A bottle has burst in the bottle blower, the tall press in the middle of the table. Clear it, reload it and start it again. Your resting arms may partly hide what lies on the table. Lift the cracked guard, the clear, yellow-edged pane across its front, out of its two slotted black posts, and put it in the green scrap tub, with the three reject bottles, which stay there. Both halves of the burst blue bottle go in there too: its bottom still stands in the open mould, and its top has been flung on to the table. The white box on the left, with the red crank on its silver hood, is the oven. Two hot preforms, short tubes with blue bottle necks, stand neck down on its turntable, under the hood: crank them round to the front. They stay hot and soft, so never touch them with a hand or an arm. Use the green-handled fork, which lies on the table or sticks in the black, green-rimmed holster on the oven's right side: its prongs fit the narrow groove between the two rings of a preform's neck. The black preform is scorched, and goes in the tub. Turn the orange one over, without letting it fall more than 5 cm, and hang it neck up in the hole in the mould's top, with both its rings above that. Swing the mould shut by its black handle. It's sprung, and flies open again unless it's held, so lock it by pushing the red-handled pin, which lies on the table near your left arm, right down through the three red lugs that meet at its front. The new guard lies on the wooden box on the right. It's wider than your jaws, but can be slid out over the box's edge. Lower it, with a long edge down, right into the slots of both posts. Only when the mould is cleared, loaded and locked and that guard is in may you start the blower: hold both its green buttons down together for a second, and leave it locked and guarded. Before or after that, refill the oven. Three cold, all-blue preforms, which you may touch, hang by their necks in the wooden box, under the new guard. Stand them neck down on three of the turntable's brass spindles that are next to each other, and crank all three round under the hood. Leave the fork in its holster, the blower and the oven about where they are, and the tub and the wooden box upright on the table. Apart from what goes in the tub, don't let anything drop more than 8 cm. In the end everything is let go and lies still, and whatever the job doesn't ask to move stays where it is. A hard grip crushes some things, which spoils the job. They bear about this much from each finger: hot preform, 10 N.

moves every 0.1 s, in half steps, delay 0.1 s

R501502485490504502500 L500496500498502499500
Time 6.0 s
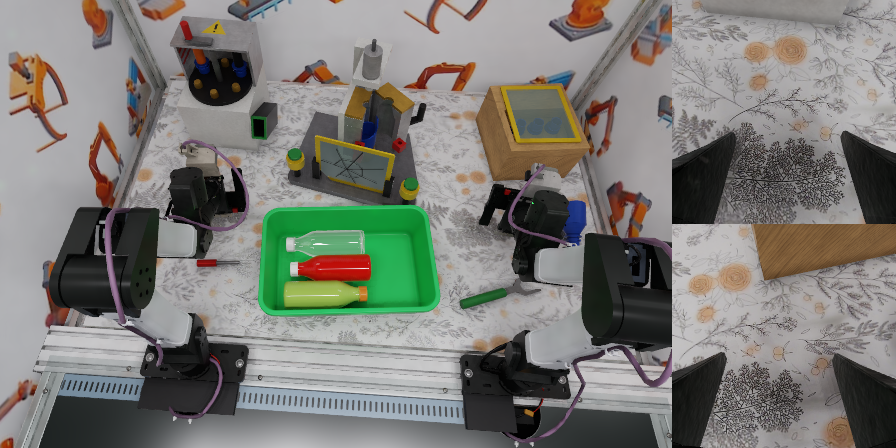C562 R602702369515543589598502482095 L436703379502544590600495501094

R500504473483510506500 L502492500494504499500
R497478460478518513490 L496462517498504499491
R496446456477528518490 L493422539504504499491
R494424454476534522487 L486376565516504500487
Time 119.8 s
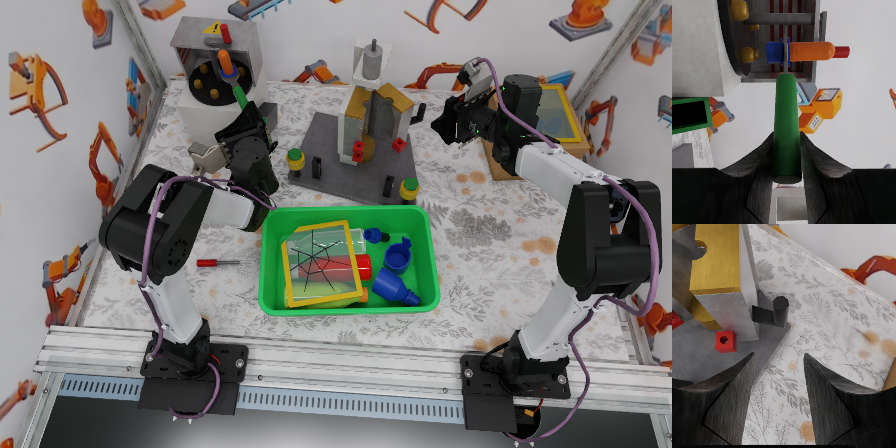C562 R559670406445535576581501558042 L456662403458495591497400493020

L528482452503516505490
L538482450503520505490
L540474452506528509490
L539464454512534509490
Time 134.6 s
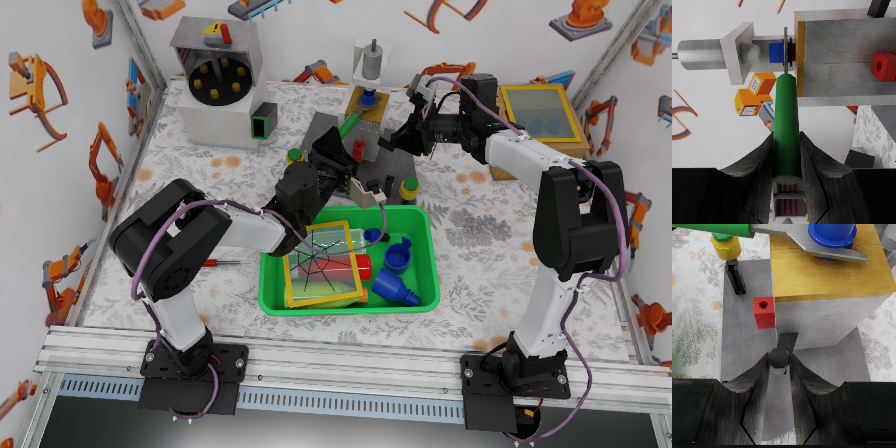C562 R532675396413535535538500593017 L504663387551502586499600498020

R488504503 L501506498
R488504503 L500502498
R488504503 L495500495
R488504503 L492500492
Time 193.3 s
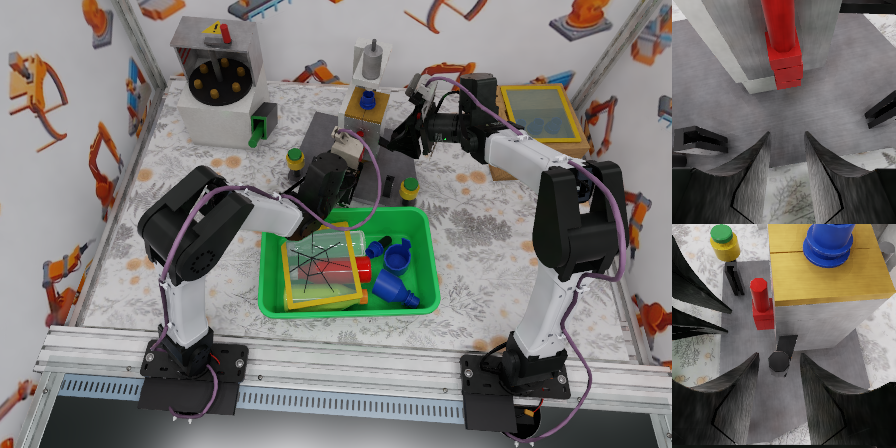C562 R532675396413535535538500593036 L510697385539540583590504456029

R516500472490494500500 L508348517533498472500
R512496473492494502500 L513354532536496471500
R530488460492492502500 L495356522531498472500
R530486460492492502500 L495354524533496472490
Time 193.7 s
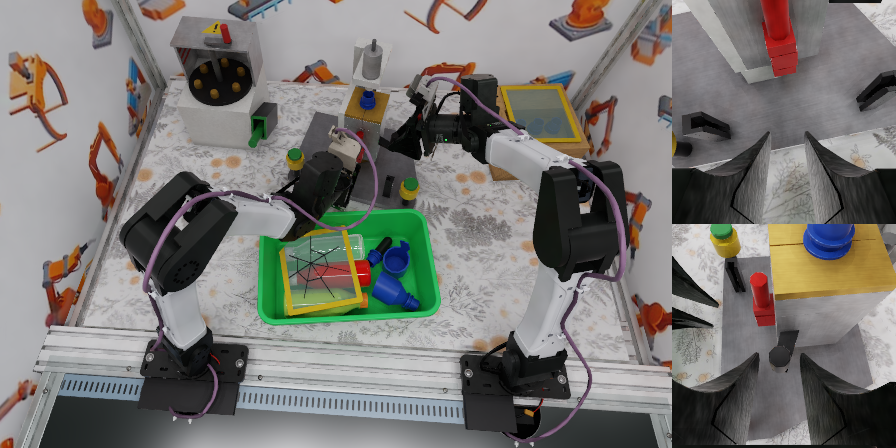C562 R533676395414536535538501593036 L508695381542543580588503453029

R526486461492492502500 L501350531534494472490
R514484462495492503500 L509348547540490468494
R505480460495490503500 L509356549538490471500
R504480462495490503500 L510354551540490470500
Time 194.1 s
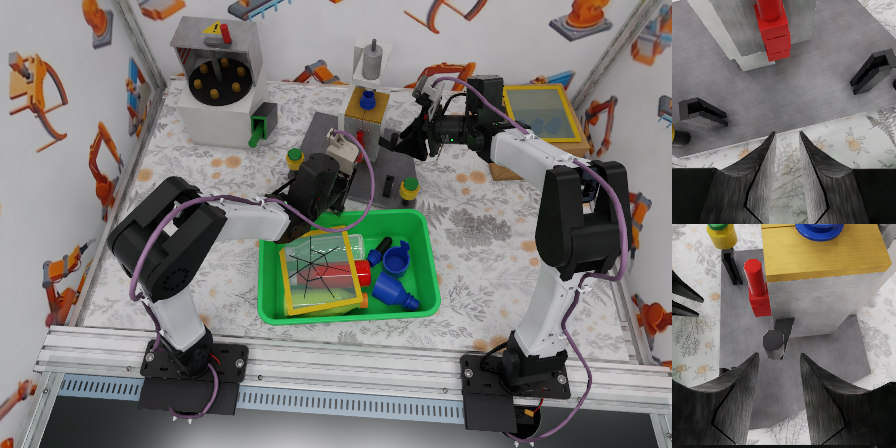C562 R536677395414537535539502592036 L507695378544546577587502450020

R504480462495490503500 L508354554540488470500
R505484468497492503500 L510358553540490470500
R527488473496498501500 L484368553531494476500
R546496479496504499500 L454390550521498483500
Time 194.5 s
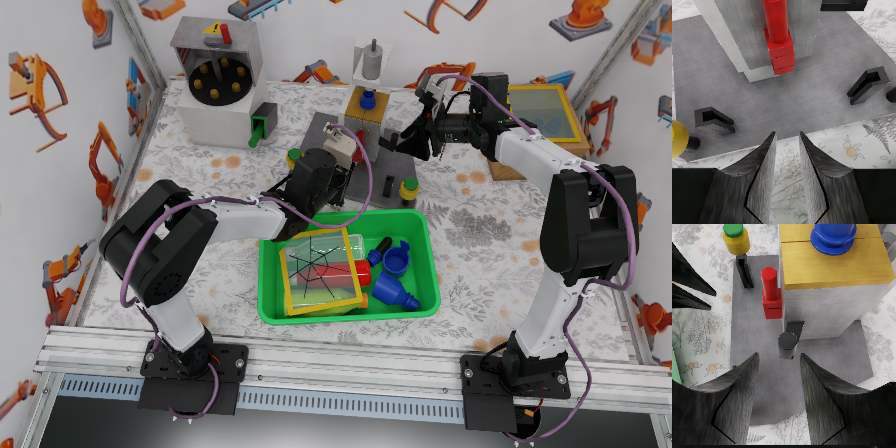C562 R536673392412536532535502594036 L507688380544541580587501451020

R556498485495508497500 L439420539510504491500
R564496500495516497508 L436456523497514503492
R566496511495522495508 L443482511488524509492
R564500518494524493505 L450494505484526512494
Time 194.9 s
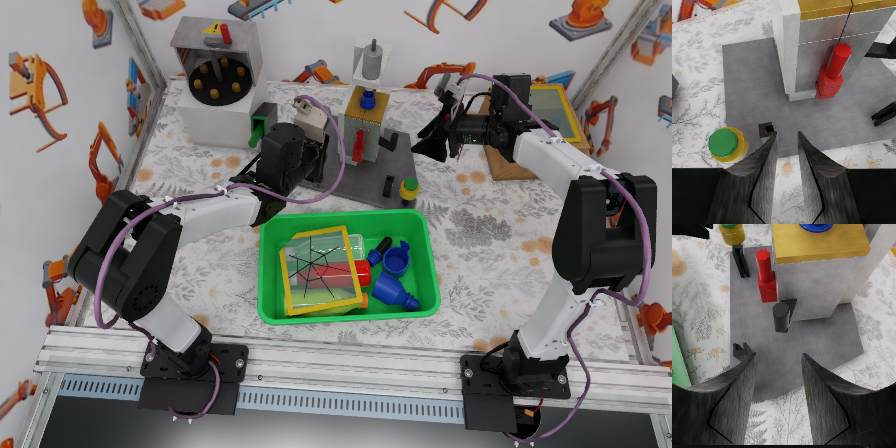C562 R545670391414536536540503592041 L494677387542538582589498455015

R567506525488532494505 L447498500483530514494
R573510532484538493505 L446498496479534515495
R571510533484540493500 L450498495480534513500
R580506537482544494506 L460496497484532512495
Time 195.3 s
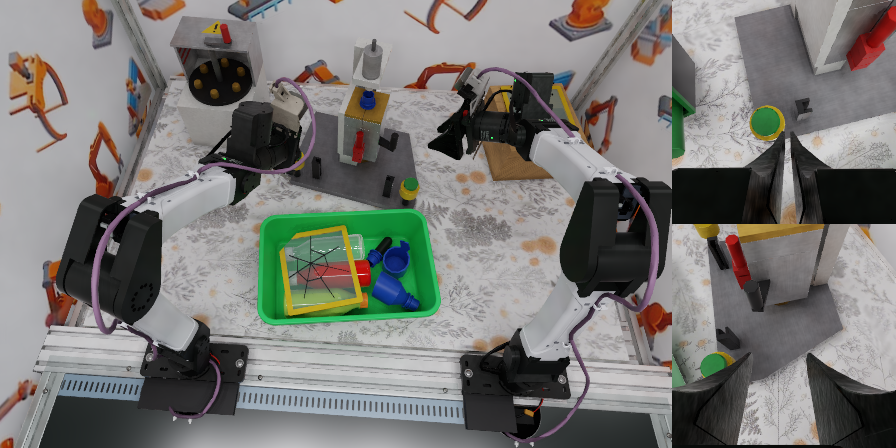C562 R555669393419538545550504586047 L481678388545551573586498449004

R586500542480548494506 L470500495486530509495
R573496539485542495500 L487502495492526508500
R578486544487544495505 L500504498497520505500
R583486547485548495505 L510510500500516502500
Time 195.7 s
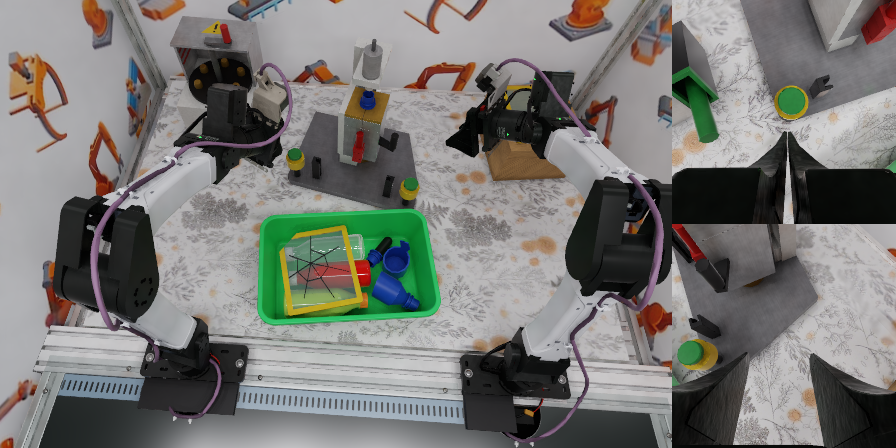C562 R566671397429544555565510575054 L473676387548559565582497443000

R573488543487542497500 L515508505502514500500
R580490543485546497505 L515504511504510499500
R586498544483548496505 L513502513506510499500
R575500540485542497500 L514500515506508499500
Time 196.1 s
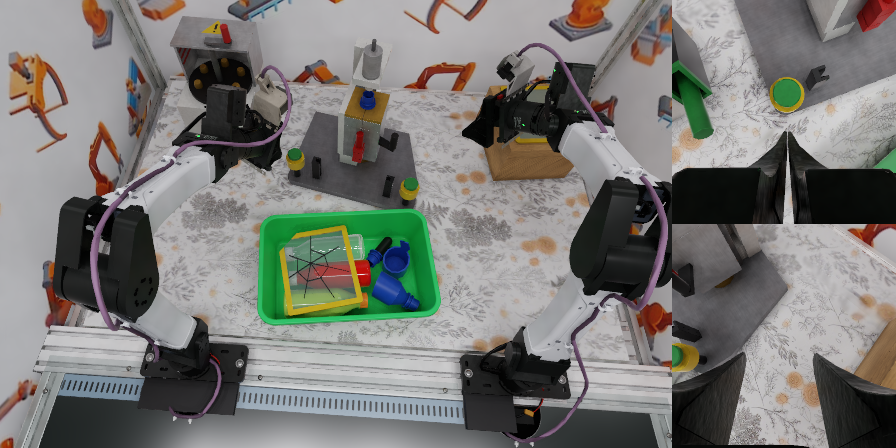C562 R577667400440547564577512563060 L473677386549561562580496440000

R584504544483546496506 L512500516506506499500
R588516545479550497506 L510498516506504499500
R577522542479544499500 L507496513506502499500
R586528542477546499505 L505492511506502499500
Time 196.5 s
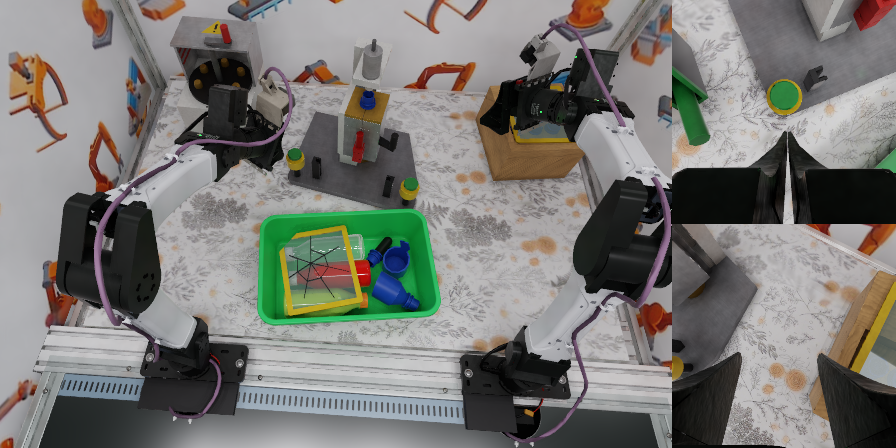C562 R587663405452550572587513548067 L474679386551561560578496438000

R591532540475550500505 L504492509
R581530539477544499500 L503494505
R587528539477548497505
R593528538477550497505
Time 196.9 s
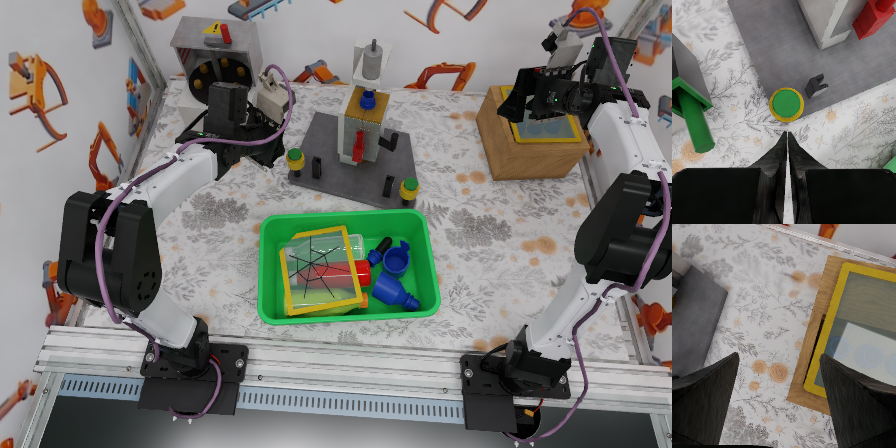C562 R598662408465555576594515532072 L475677388552559562578498437000

R582530534479544499500
R590534533477548497506
R595536531473552498506
R581536531477546499500 L500504498
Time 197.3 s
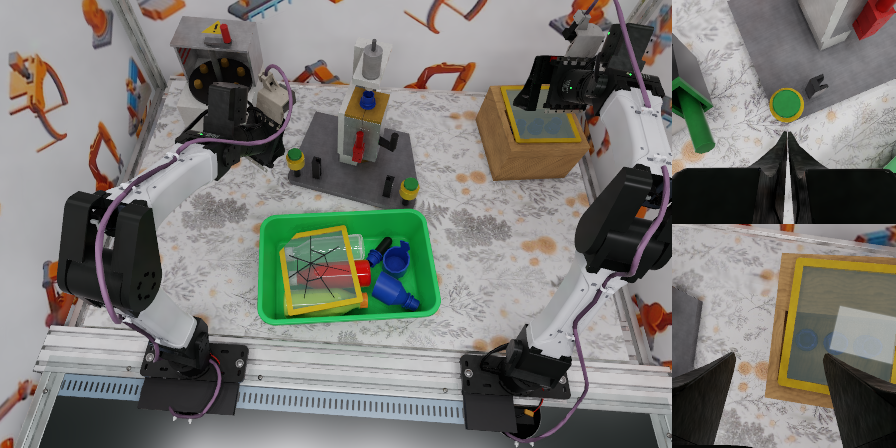C562 R610660413481561577598516512081 L475677388552559562578498437000

R587534529477548499505 L500504498
R593536530477550499505
R579534531481542498500
R578542537485540499500
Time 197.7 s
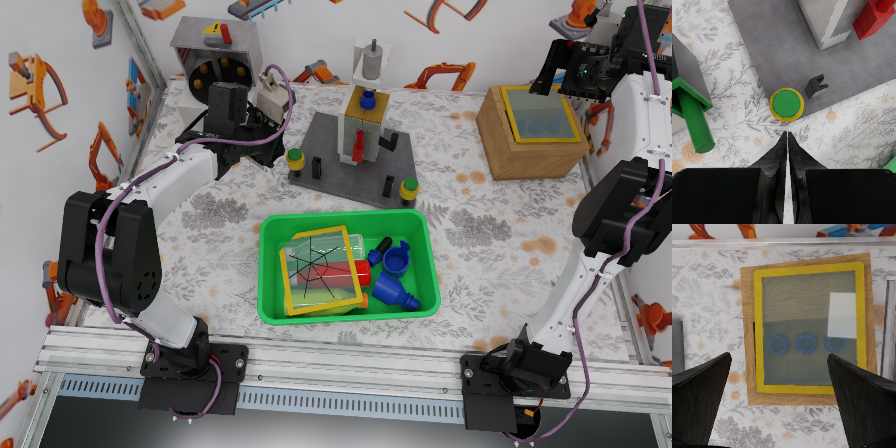C562 R619657417492564576599516497086 L475677388552559562578498437000

R571550539488536501500
R563550543492532500500
R552564537494524499500
R541568534494520499500
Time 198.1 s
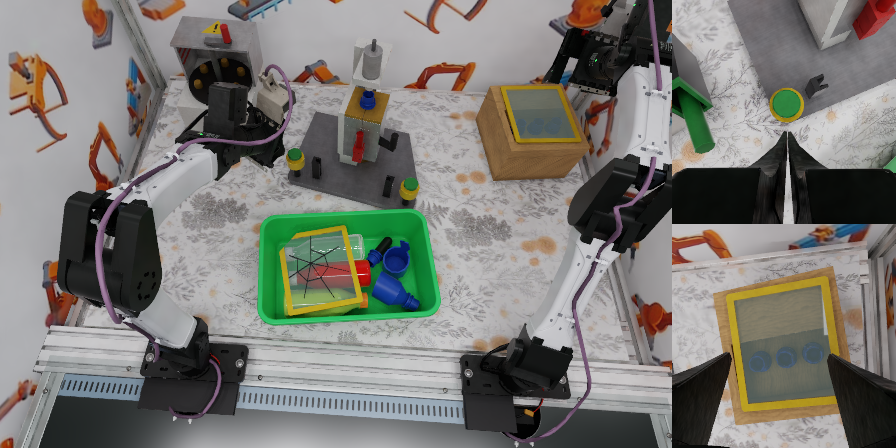C562 R627658422500565576598516486086 L475677388552559562578498437000

R535566537498516499500
R536562541500514498500
R536552541501514498500
R536546539503514497500
